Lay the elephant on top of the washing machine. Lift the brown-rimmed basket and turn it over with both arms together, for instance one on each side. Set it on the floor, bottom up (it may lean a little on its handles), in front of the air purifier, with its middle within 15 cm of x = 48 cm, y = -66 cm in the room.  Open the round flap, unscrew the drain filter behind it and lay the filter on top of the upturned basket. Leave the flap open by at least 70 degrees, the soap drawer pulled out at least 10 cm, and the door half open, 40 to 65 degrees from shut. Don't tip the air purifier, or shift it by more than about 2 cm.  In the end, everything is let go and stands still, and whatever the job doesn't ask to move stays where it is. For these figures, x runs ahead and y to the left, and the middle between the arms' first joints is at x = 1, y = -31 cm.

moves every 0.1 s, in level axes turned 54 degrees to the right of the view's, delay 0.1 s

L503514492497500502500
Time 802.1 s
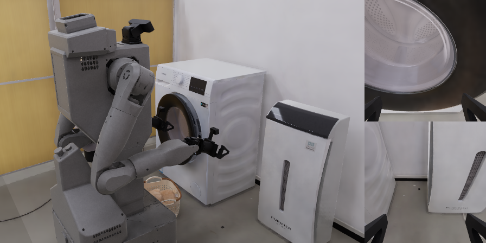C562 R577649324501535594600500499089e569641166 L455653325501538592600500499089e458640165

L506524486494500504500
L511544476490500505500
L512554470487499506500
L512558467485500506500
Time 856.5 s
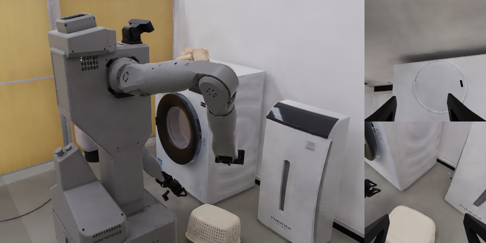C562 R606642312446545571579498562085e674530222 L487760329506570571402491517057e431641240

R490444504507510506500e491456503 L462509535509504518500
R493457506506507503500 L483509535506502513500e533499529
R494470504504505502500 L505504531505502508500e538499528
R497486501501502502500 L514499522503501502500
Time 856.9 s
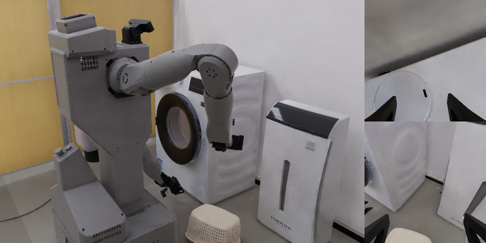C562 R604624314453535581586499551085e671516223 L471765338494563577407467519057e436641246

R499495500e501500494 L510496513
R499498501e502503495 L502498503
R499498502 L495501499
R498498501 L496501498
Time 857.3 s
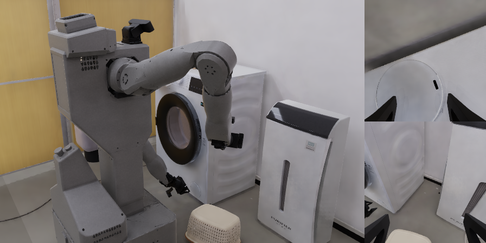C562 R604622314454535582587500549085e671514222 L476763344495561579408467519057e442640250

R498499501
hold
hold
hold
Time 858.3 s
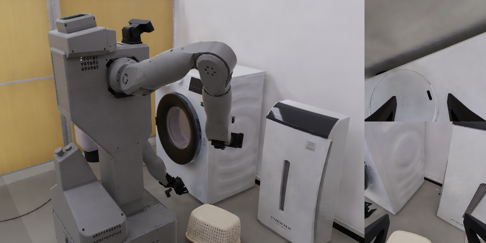C562 R603622314454534582587500549085e671515222 L473766345493562578408466519057e446641251

L506496515
L503496510
L501497507
L500498506
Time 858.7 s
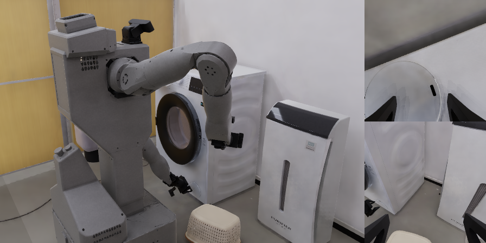C562 R603622314454534582587500550085e671515222 L475764350494561579408467519057e450640253

L501498506
L500497508
L505494511
L508492513
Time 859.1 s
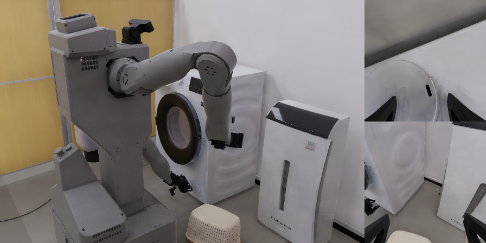C562 R603622314454534582587500550085e671515222 L474764352494561579408467519057e451640254

L514494510
L520496507
L528498505
L532498504
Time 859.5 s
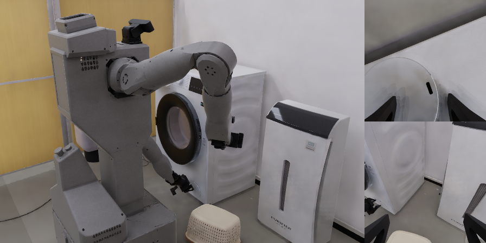C562 R603622314454534582587500550085e671515222 L475763353491562578408465517057e453640255

L500500500500500500500
L500500500500500500500
L504500498
L504500499
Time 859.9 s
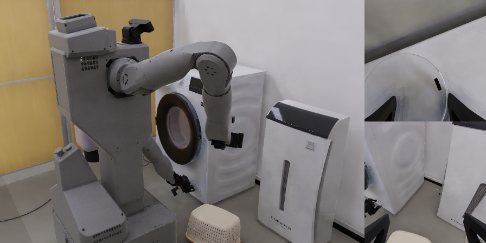C562 R603622314454534582587500550085e671515222 L477763353491562578407466516057e454640255

L503500500
L502500501
hold
L503500500
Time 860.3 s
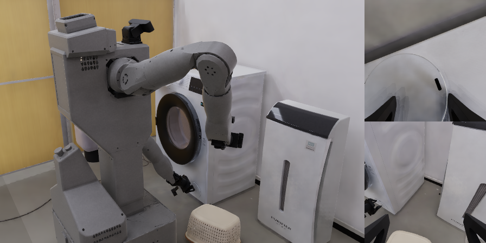C562 R603622314454534582587500550085e671515222 L478763353491562578407466517057e454640255

hold
hold
L507499502500501499500
L512498503500502499500
L518498502
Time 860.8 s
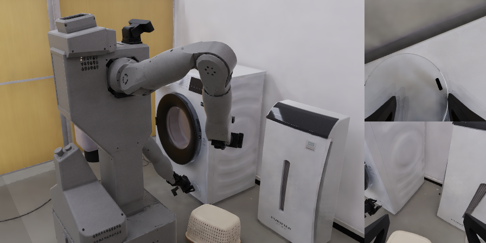C562 R603622314454534582587500550085e671515222 L478763353491562578407466517057e455640255

L524498502
L528497500500502498500
L533498498500503497500
L533499495500504496500
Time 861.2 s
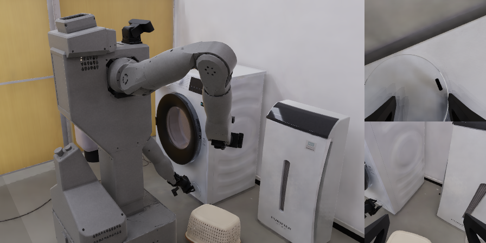C562 R603622314454534582587500550085e671515222 L478763353488562578408464515058e457640255

L535501492500504496500
L535503489500505496500
L534503487500505496500
L534505483500506495500
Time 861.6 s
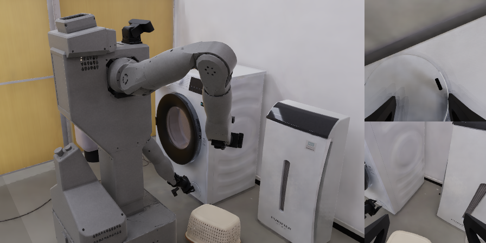C562 R603622314454534582587500550085e671515222 L478763352486561578408462513058e458640255

L534508478499506495500
L531508473498506495500
L528506468498506495500
L524507466497507495516
